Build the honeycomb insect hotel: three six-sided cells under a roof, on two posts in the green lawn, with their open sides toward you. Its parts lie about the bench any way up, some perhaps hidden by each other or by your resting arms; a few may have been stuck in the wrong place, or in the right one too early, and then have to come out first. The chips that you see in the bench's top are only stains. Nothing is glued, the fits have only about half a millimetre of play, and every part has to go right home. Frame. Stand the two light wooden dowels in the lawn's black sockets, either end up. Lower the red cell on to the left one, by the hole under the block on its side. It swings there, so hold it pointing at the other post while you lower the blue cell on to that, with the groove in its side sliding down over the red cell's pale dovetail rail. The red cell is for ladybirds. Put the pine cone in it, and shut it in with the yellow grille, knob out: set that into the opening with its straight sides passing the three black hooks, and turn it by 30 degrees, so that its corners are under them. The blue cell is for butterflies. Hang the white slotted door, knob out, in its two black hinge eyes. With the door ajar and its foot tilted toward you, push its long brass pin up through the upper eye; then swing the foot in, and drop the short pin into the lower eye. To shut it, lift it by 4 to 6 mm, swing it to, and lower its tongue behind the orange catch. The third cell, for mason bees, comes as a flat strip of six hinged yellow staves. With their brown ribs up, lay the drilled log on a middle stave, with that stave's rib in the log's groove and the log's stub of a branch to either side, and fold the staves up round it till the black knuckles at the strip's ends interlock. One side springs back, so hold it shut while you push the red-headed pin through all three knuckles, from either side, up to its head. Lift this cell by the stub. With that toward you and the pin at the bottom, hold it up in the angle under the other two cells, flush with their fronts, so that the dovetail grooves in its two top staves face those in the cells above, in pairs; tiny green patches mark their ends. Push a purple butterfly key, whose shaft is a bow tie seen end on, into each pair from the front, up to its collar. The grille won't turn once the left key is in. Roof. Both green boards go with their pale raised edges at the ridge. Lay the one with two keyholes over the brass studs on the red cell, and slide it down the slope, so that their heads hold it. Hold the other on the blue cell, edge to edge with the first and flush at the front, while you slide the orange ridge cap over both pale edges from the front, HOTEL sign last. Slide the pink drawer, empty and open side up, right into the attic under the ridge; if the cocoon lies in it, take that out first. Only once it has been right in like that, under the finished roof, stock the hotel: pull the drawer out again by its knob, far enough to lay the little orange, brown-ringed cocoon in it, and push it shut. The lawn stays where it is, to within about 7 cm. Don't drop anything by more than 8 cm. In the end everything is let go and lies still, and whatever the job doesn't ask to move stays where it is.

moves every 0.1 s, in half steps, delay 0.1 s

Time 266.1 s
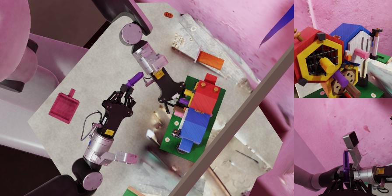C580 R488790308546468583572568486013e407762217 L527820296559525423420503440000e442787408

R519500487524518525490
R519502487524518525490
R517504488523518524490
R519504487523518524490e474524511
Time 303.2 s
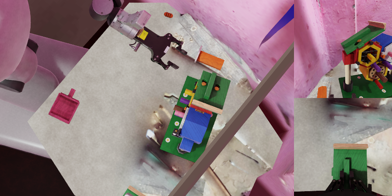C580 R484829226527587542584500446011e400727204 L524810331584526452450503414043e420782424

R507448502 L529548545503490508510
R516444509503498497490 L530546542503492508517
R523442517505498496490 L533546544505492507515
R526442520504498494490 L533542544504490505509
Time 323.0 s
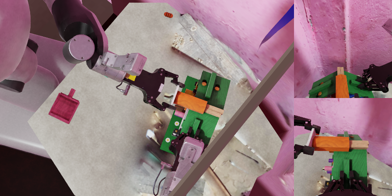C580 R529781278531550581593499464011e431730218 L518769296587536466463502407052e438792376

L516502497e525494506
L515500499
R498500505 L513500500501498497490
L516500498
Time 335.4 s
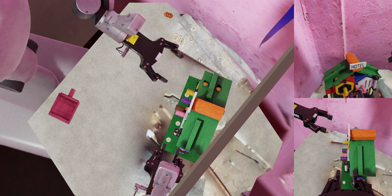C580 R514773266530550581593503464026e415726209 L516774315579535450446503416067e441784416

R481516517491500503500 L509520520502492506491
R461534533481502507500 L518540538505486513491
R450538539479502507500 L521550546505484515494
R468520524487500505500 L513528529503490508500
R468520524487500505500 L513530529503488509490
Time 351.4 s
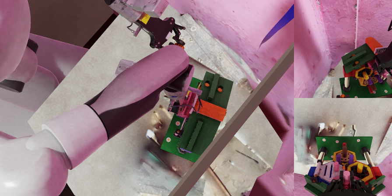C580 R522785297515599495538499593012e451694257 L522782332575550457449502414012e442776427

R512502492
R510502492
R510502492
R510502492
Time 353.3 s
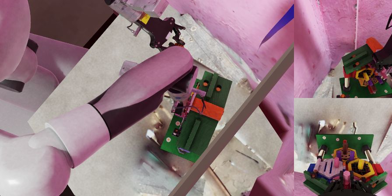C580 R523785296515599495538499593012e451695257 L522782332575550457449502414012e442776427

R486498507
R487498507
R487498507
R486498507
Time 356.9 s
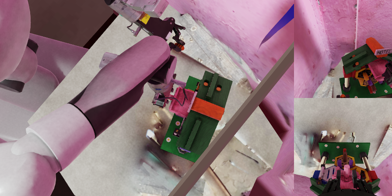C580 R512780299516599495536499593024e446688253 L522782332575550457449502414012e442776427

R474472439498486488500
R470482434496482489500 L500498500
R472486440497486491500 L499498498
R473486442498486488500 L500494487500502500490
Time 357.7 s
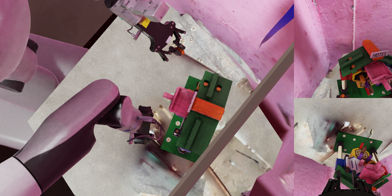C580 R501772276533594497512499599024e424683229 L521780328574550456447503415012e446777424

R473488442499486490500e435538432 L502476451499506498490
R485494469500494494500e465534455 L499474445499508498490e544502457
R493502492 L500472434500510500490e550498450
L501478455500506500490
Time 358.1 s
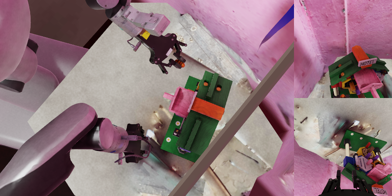C580 R497770268538592499504500600024e415687219 L521777317572551452443503418012e453779415

L500478453497504499490
L500482447500506500490
L497484456e537486472
L500492464e533484480
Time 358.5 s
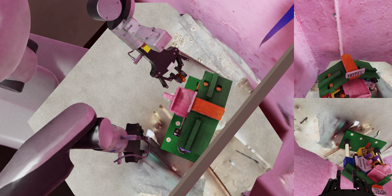C580 R497770268538592499504500600024e415688219 L521773308570551449440503420012e459780406

L504498469502500499490
L499500467
L498500477501500502490
L498502482e518490485
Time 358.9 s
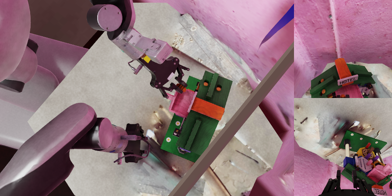C580 R497770268538592499504500600024e415688219 L522772302570551450440503420012e463778401

L498502482501498502490e519488489
L501502485
L498502484
L499504485501500502490
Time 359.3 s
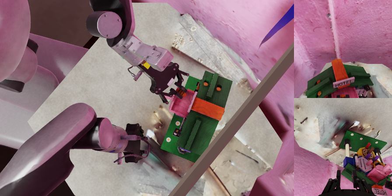C580 R497770268538592499504500600024e415688219 L521773299570552451441503419012e466777398

L499504485
Re502510495 L500502487
Re502510495 L500500494e511492494
Le510492499
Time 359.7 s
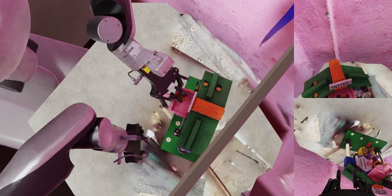C580 R497770268539592498504500600024e415688219 L521774296569553451441502419012e466777396

hold
hold
hold
L504506499503496501490
L505510496503494503490
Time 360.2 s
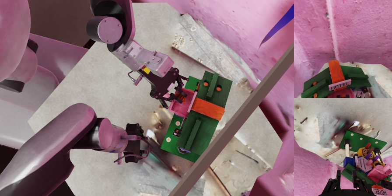C580 R497770268538592499504500600024e415689219 L522774296570553452442503419012e467776396

L503510490
L506510492501496504490
L506508494
L504506492501498502490e510494492
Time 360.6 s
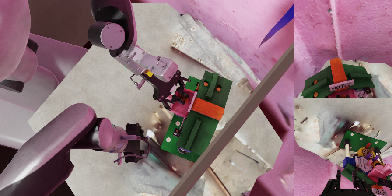C580 R497770268538592499504500600024e415689218 L523776296570555455444503417012e467777393

L507510495503496501490
L508512497
L504510494501498504490
L502506495
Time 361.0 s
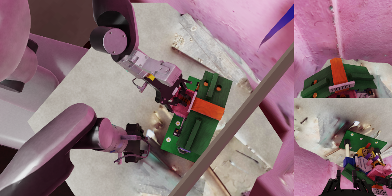C580 R497770268538592499504500600024e415689218 L524779295570557458446504416012e468776392

L504504494
L505508496500498500490
L503512497
L501508496
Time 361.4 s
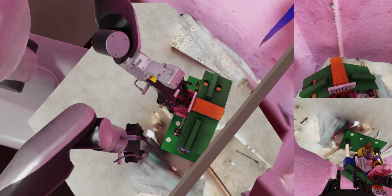C580 R497770268538592499504500600024e415689218 L525780294570558459447504415012e468776391

L501510497501500502490
L503514497
L502514495501498502490
L499510498
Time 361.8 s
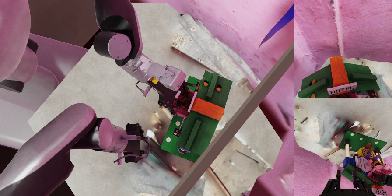C580 R497770268538592499504500600024e415689218 L526782294570558459448504415012e468776391

L497504497
hold
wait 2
L497502499500500500514
L500500500500500500507
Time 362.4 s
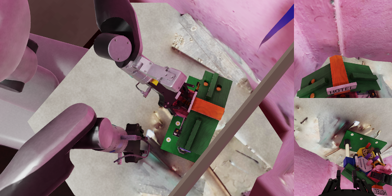C580 R497770268538592499504500600024e415689218 L526783294570559460448504414012e468776390

L500500500500500500505
hold
hold
hold
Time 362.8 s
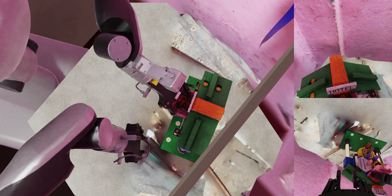C580 R497770268538592499504500600024e415689218 L526783294570559460448504414019e468777390

L487480507497502497500
L475462513493502492500
L464466519492502488495
L457478522492500488495
L449502523494500489489e451530530
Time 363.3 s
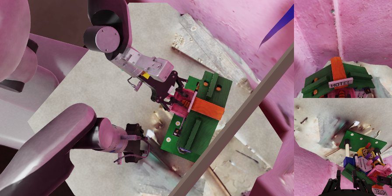C580 R497770268538592499504500600024e415689218 L521777296574552457448503415017e465778394

L448516521494500489491e441534530
L458522513
L469524509499502498496
L477522508
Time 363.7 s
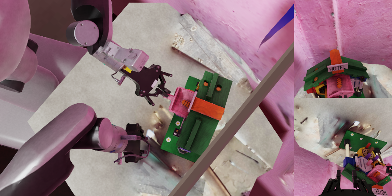C580 R497770268538592499504500600024e415689218 L512778300577546455448503414002e457783399

L477526508499500498500e456520514
L483516506e453522506
L486520503
L496514501
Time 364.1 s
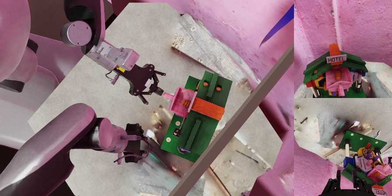C580 R497770268538592499504500600024e415689218 L509782301578544455449503414000e451785401

L499516503
L499518503e471512502
L499518503e466514499
L498516501
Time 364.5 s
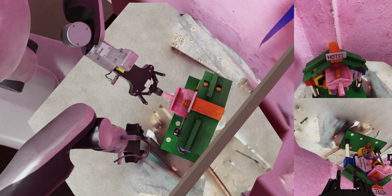C580 R497770268538592499504500600024e415689218 L509785301578544455448503414000e448786402

L500508500
hold
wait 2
L506500498499502498500
L511502496497502497500
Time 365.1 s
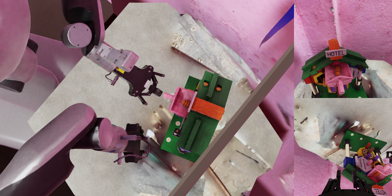C580 R497770268538592499504500600024e415689218 L509786301577544454448503415000e446787402

L513502500498500494500
L513500500501500497500
L514498497e494506489
L514494497501500502500e491508486
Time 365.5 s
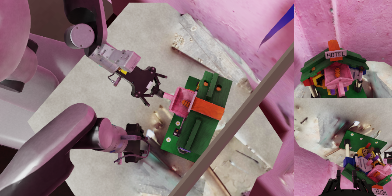C580 R497770268538592499504500600024e415689218 L511787300578542454448503415000e447787403

L510498499
L514498497501500504500
L514496497
L514492497503500501500
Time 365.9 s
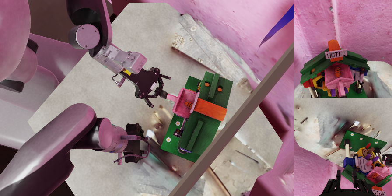C580 R497770268538592498504500600024e415689218 L513787300577545454447502415000e446788400

L513494495e498506482
L515494495e497506484
L511500496
L514500497
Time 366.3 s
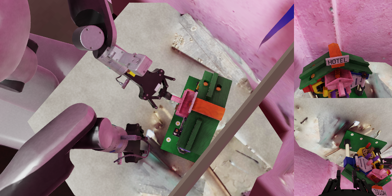C580 R497770268538592498504500600024e415689218 L515786299576546454447503415000e447788398

L514496497
L513496495
L515496495
L513496495
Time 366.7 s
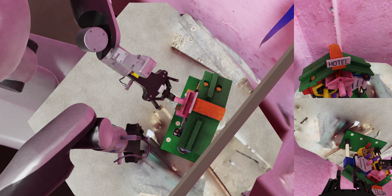C580 R497770268538592498504500600024e415689218 L517786298576546454447503415000e448788397

L513496495
L513496495
L513496495
L513496495
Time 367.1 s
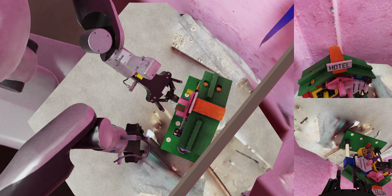C580 R497770268538592498504500600024e415689218 L520786297576546454447503415000e449788396

L513496495
L513496495
L513496495
L510496499
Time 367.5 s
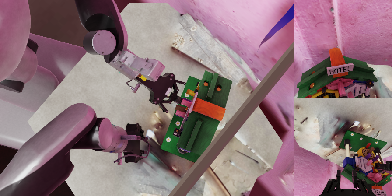C580 R497770268538592498504500600024e415689218 L522786296576546454447503415000e451787395

L504496501
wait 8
L504500499
L506502498
L506502498
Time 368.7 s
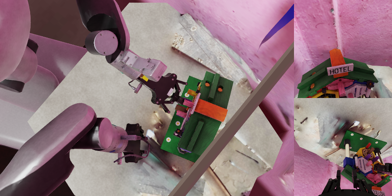C580 R497770268538592498504500600024e415689218 L523786296576545454447503415000e451787394

L504502499
L500500500
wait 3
L494500502
L491500503
L481512507
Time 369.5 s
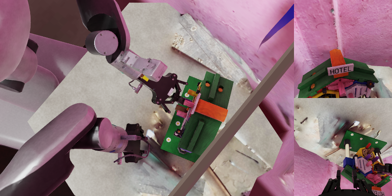C580 R497770268538592498504500600024e415689218 L523785296576545454447503415000e451787395

L474522509
L470548511
L470566511499500498500
L479552507
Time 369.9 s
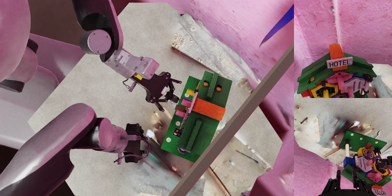C580 R497770268538592498504500600024e415689218 L519790297577544454448502415000e448788398

L485556505
L491564503497500499500
L487578507499498498500
L487578507e470506511
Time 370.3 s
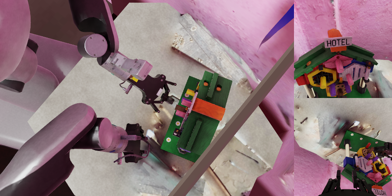C580 R497770268538592498504500600024e415689218 L517801298578541454449502414000e445788403

L488572502500500500500e472508506
L490564501
L497552499
L503540497
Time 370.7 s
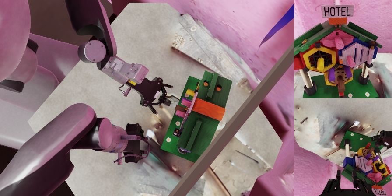C580 R497770268538592498504500600024e415689218 L516813299579540454449502414000e441789404

L505532496
L502522495
L502516495
L502514495
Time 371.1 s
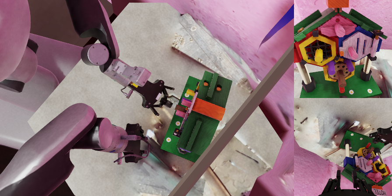C580 R497770268538592498504500600024e415689218 L517819299579541455449502414000e441789404

L504514494
L504514494
L504514494
L504514494
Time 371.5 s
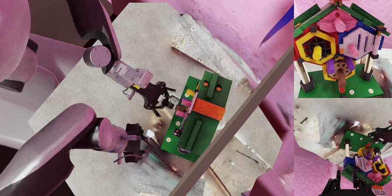C580 R497770268538592498504500600024e415689218 L518821298579541454449502414000e441789403

L501508496
L499504498
L497502497
hold
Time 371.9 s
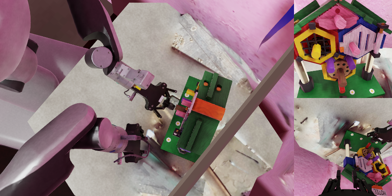C580 R497770268538592498504500600024e415689218 L519822298579541454449502414000e441789402

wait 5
L504500499499500498500
L508502497
L508502497
L509502495
L509502495
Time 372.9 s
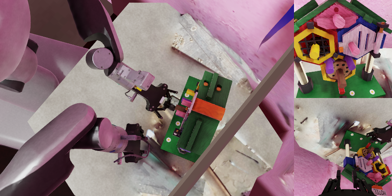C580 R497770268538592498504500600024e415689218 L520823297579540454449502414000e442789401

L509500497
L509500497
L509502497
L509502497
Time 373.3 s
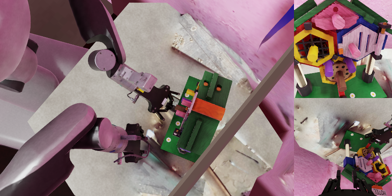C580 R497770268538592498504500600024e415689218 L521823296579540454449503414000e443789400

L509502497
L508500499
L504498501
hold
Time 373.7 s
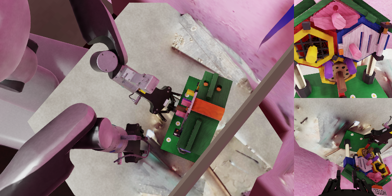C580 R497770268538592498504500600024e415689218 L522824295579540454449503414000e443789399

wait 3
R511498502502484499500 L496496506499498498500
R522498503501470497500 L489496510
R528500501503466497500 L477496519499500498514
R527502503504466499500 L467496527500500500513
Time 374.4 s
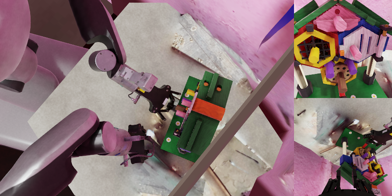C580 R500770268540592505489500599024e415691217 L522822297580539454450502414001e442789401

R527502503504468499500 L458494532501500502528
R525500504503466497500 L455492533503500501519
R525502504503466497500 L469500522503502501512
R525502504504466499500 L486506507
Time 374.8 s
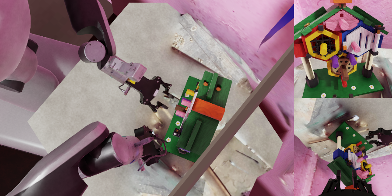C580 R506770269539591516463499593024e417697215 L515820302580539455450503413029e439788407

R525502504504466499500 L494504502
R525502504504466499500 L496504499
R524502506504466499500e519484517 L496504501
R525502506503466497500e521472524 L496504501
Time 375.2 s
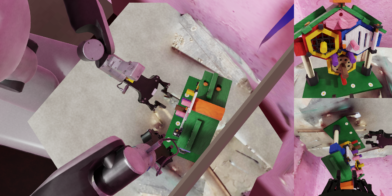C580 R511770270534589529439498580024e420702215 L514820303580539454449503414030e438788408

R529496498499464496500
R528496501499466498500
R529498503501466496500
R527500503501464496500
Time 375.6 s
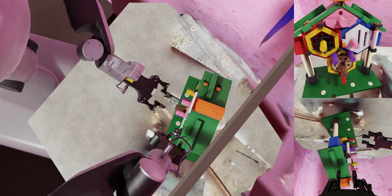C580 R517769271528588538421499561024e425698220 L514821303580540454449503414030e438788408

R526506501501468497500
R529508504501470497500
R528518507500480500500
R525524510498490501500
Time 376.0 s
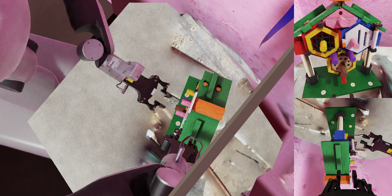C580 R522770272521587545409500541024e432699224 L514821303580540454449503414030e438788408

R517522511498494501500
R514518510
R511516507
R509514507
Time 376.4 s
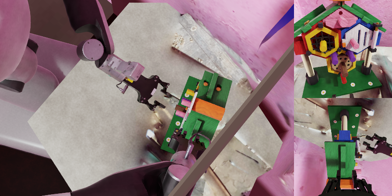C580 R526773273519587545407501538024e437701228 L514821303580540454449503414030e438788408

R509512507
R509512507
R509512507
R509510507
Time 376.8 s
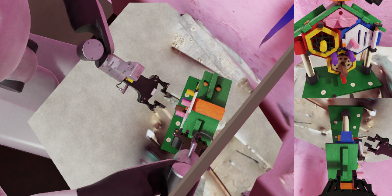C580 R528776274519587545407500538024e439702230 L514821303580540454449503414030e438788408

R505506507
R501502504
hold
hold
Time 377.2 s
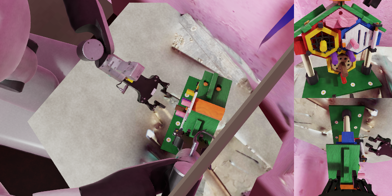C580 R529777274519587545407500538024e440703230 L514821303580540454449503414030e438788408

hold
R500504506503498501500
R501510510
R501512510503498501500
R501512510
R500508506503500501500
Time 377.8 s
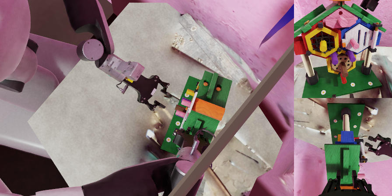C580 R529779276518587546407500536024e441704231 L514821303580540454449503414030e438788408

R498508507
R500510506
R498512507501498502500
R496508508
